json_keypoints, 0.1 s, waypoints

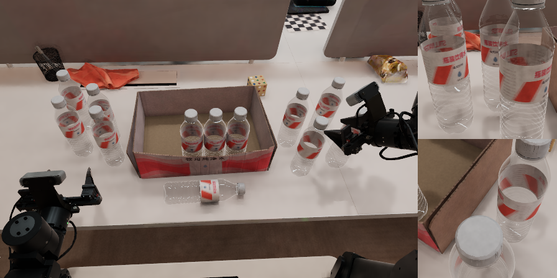R 302 -319 236, 67 47 -57, 57 -82 -1, 56. L 248 309 154, 100 4 -7, 4 -100 0, 87. Camera -119 8 714, 64 -4 -77, -5 -100 1
{"right": {"points": [221.2, -375.3, 304.4, 280.6, -287.2, 236.8, 323.7, -350.0, 235.6]}, "left": {"points": [128.0, 304.2, 163.2, 249.6, 254.9, 154.3, 245.6, 362.2, 154.0]}}

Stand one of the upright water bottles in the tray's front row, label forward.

{"right": {"points": [244.5, -363.3, 290.2, 307.4, -279.7, 221.7, 345.7, -337.9, 221.4]}, "left": {"points": [128.0, 304.1, 163.2, 249.6, 254.8, 154.4, 245.6, 362.2, 154.1]}}
